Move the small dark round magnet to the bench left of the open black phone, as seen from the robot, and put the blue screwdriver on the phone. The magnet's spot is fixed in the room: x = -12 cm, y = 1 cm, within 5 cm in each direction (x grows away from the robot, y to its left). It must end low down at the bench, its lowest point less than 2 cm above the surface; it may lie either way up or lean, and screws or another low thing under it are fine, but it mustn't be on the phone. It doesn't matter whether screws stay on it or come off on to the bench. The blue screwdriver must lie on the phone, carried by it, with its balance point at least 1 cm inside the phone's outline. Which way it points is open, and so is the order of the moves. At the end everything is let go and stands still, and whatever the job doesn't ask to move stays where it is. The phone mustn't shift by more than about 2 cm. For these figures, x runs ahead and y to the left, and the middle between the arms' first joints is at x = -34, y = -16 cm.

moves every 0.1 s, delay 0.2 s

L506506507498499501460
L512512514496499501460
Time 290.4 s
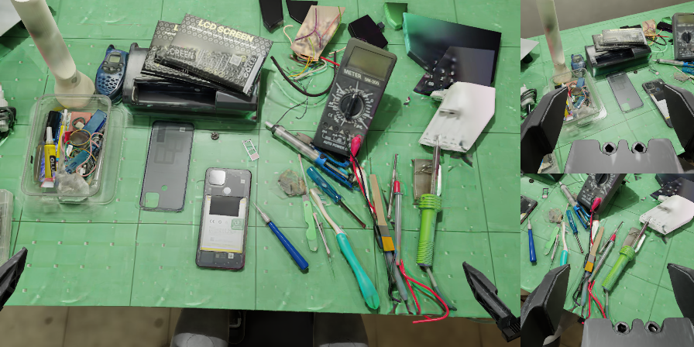C572 R566632271469558576592499538084e567631208 L430616271537527589592499462084e426635213

L522522524492498503460
L528529531489498504477
L534537537486497505489
L539542539484499504500
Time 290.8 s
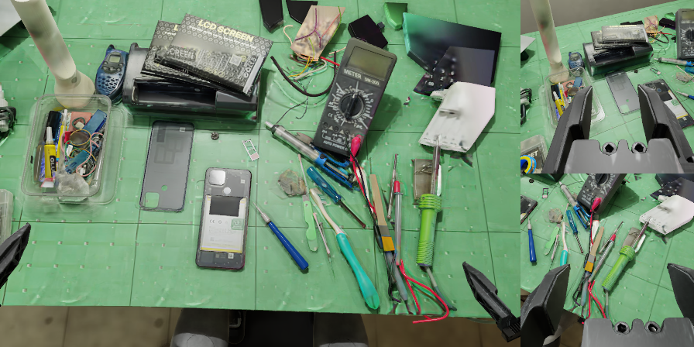C572 R566632271469558576592499538084e567631208 L434620277535531589593499464036e426637218

L545542537484501503500
L544542538485500503500
L543545537484500504500
L541547537483499504500e511499536
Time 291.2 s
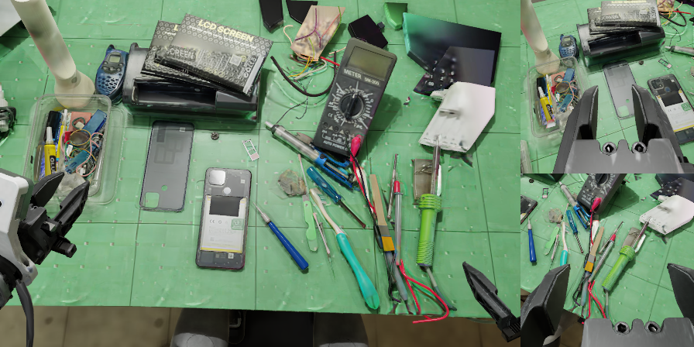C572 R566632271469558576592499538084e567631208 L447634294528548583595500469030e427637230

L538547538484498505500e513496535
L537546538485497505500
L535546540486497505500
L531547539487496507500
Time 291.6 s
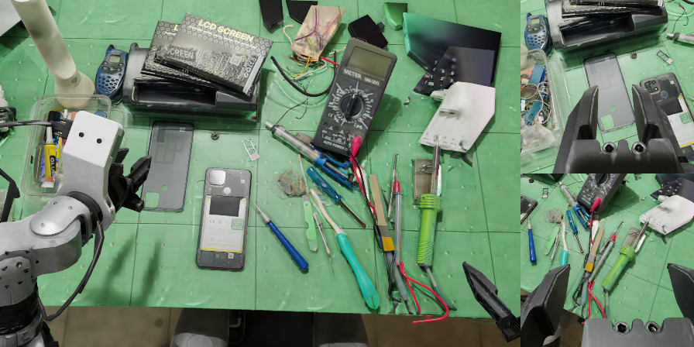C572 R566632271469558576592499538084e567631208 L459648306525562574595498470030e432637243

L527549538487496507500
L528548537488496507500
L521544533490496506500
L517540528491497506500
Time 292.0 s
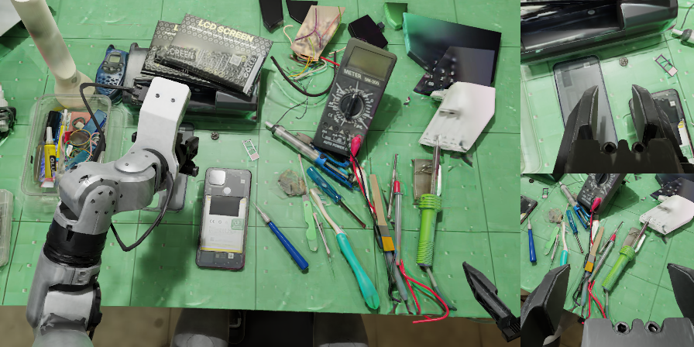C572 R566632271469558576592499538084e567631208 L472665319519576562596498473030e443636256

L508528521495498504500
L506518515497499503500
L502505510
L504496509
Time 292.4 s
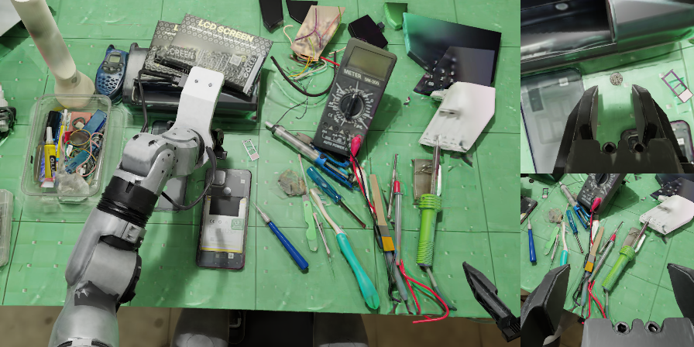C572 R566632271469558576592499538084e567631208 L477679326512584552597500477030e454632264

L504490508504501500500
L506488508504501500500
L507488508505501499500
L506489508504501499500
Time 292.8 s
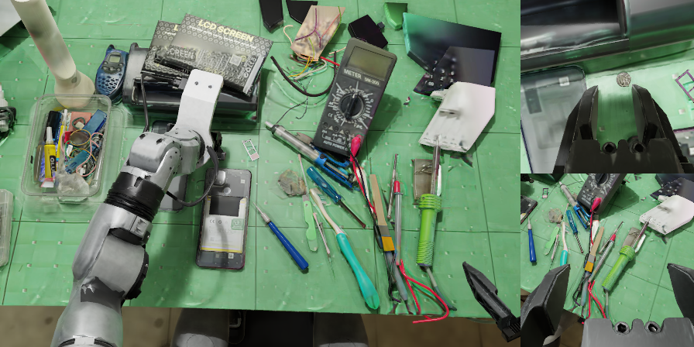C572 R566632271469558576592499538084e567631208 L476682326510586551598501478030e456631265

L504490507504501499500
L502494504
L502497502
hold
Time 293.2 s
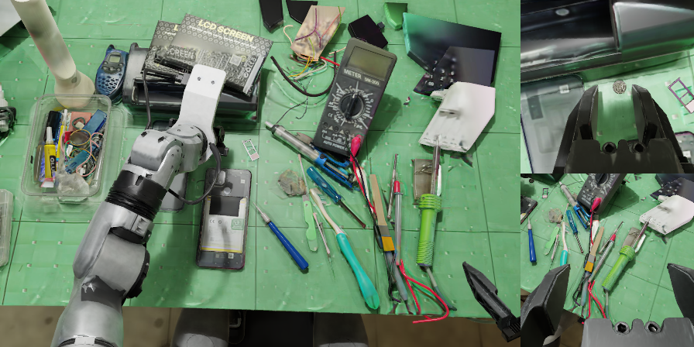C572 R566632271469558576592499538084e567631208 L477680328511584554597501478030e456631266

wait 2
L501507499
L503515499
L502521498
L500524497
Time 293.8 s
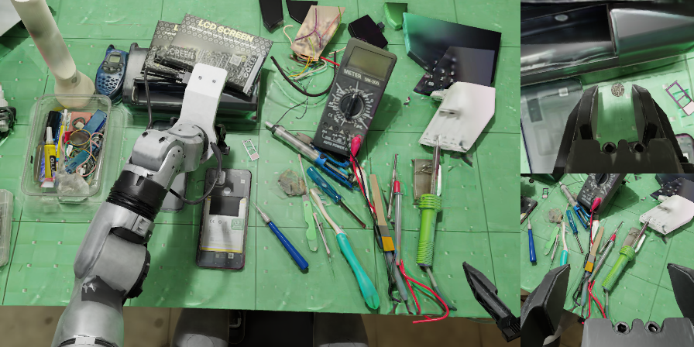C572 R566632271469558576592499538084e567631208 L478680328512583554597501478030e456631265

L498518497
L498514497
L497509497
L497508496497500502500
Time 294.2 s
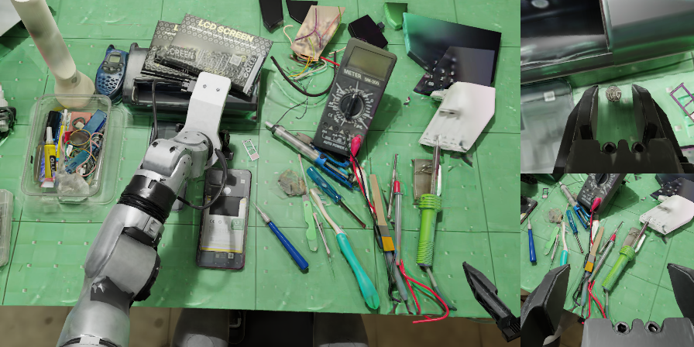C572 R566632271469558576592499538084e567631208 L479685329512582555598500478030e459632265

L497508494497500502500
L497508494497500502500
L497508494497501501500
L497508493497501501500
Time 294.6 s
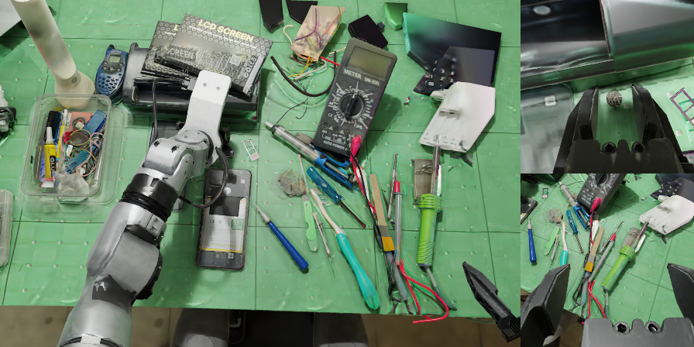C572 R566632271469558576592499538084e567631208 L479685330512582556598501478030e459631266

L497508494497500502500
L497507494
L497507494497500501500
L498507494
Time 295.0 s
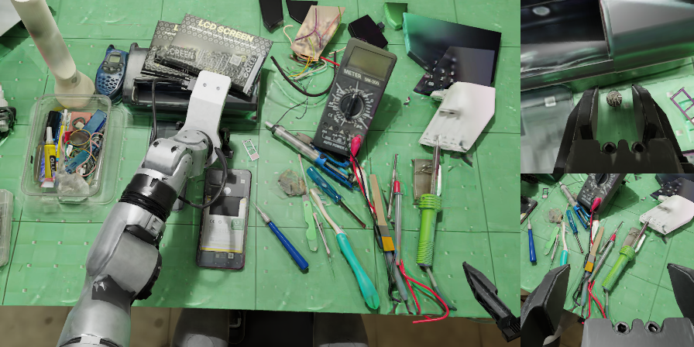C572 R566632271469558576592499538084e567631208 L479685330513582556597501477030e459631266

L497507494
L497503495498500501489
L497500495498499501489
L497500495498499501482
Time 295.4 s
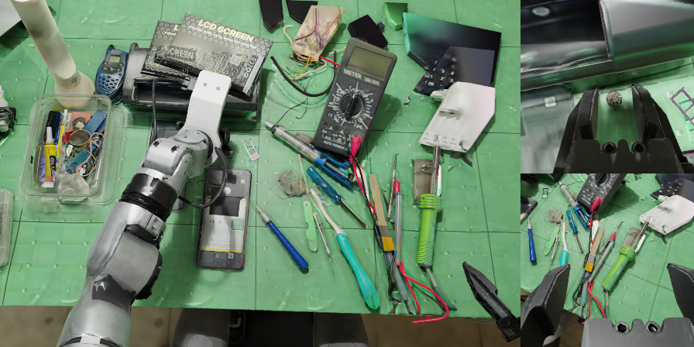C572 R566632271469558576592499538084e567631208 L479685330513582556597500477028e459631266

L497501497498498500487
L497501498499499500493
L497501499499499500495
L497501499499499500495
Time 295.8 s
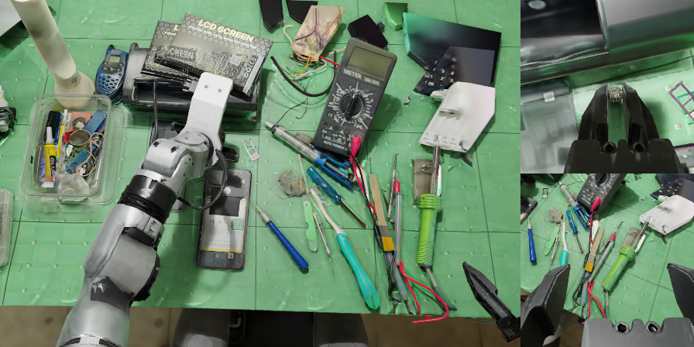C572 R566632271469558576592499538084e567631208 L479685328512583555597501476012e459632265

L498502499499499500495
L498497499
L498493499
L498486498
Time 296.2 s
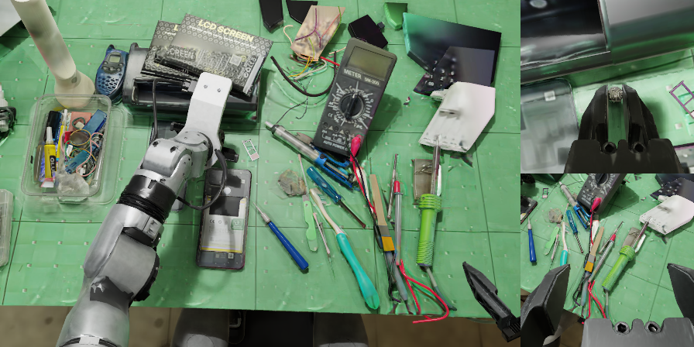C572 R566632271469558576592499538084e567631208 L479685328512583554597502476012e458632265

L500478499
L503479501502500497490
L506485503502500497490
L506492504502500497490
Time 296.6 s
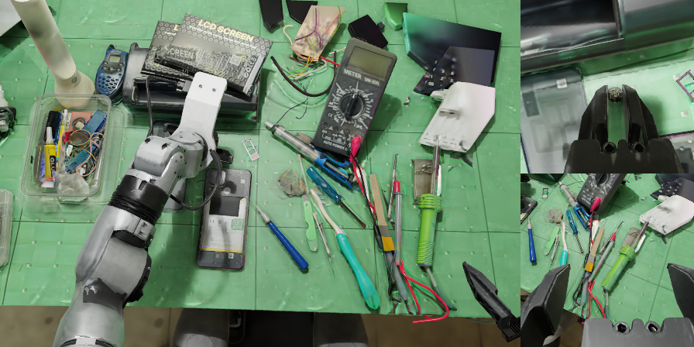C572 R566632271469558576592499538084e567631208 L476683326509585552597503477012e456632265

L504493504
L504493505502500498490
L505492505502500498490
L504494504
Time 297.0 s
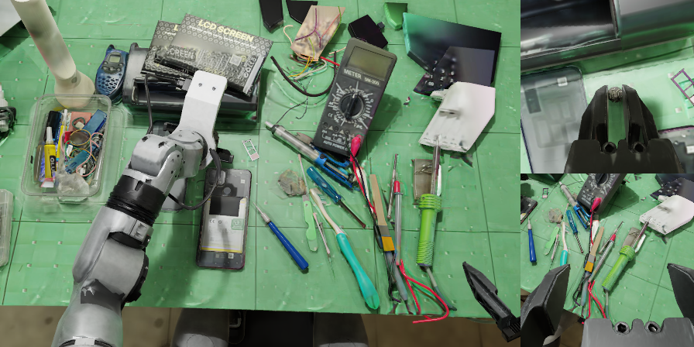C572 R566632271469558576592499538084e567631208 L477682326510585552597503477012e455632265

L503496503
L501497503
L501498502
hold
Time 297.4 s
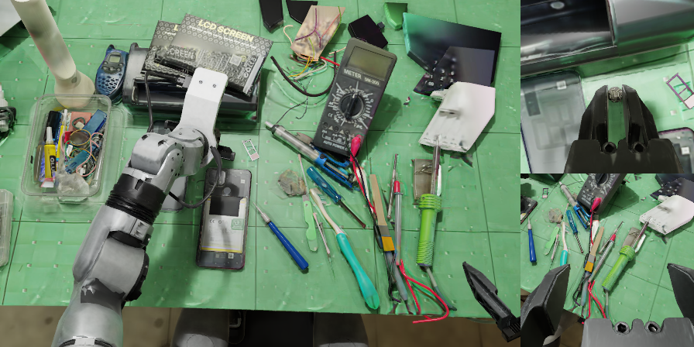C572 R566632271469558576592499538084e567631208 L477680327511584553597502478012e455632265

hold
hold
L496499491
L492497482
L485494466
